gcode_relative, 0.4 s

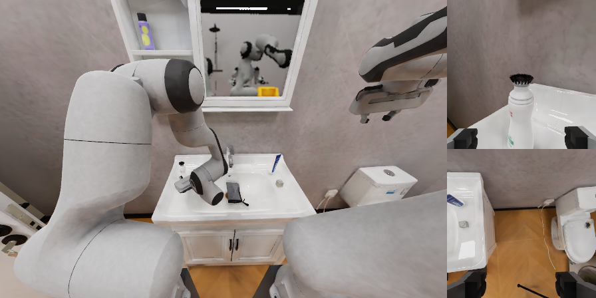R 366 -558 429, 9 -17 -98, -9 -98 16, 60. L 481 212 55, 76 62 -20, 63 -77 -2, 76. Camera -98 25 612, 83 -3 -55, -3 -100 0

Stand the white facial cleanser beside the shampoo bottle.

T2 G91 G1 X-1.2 Y0.0 Z-9.5 A0.1 B-0.2 C0.0 S76.7
